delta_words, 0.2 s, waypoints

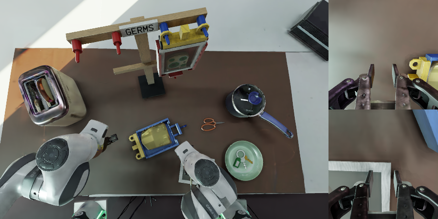R 129 746 -141, 0 100 -8, 14 8 99, 36. L -247 670 -53, 0 100 0, 92 0 39, 36. Camera 763, 2 99 15, 100 -2 0

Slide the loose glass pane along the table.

R left 4 down 3 near 14 ccw 2 tipleft 1 open 1 L right 0 close 1
